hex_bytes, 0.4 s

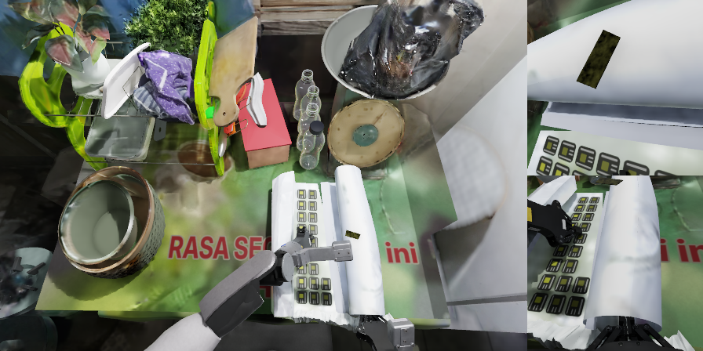R 244 832 34, -11 57 82, 99 7 8, 0. L 123 877 235, 43 76 49, 18 46 -87, 0. Camera 892, -2 89 45, 100 2 0

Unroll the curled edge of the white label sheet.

80892D7E68017B8804FFF802800801802802800FF6
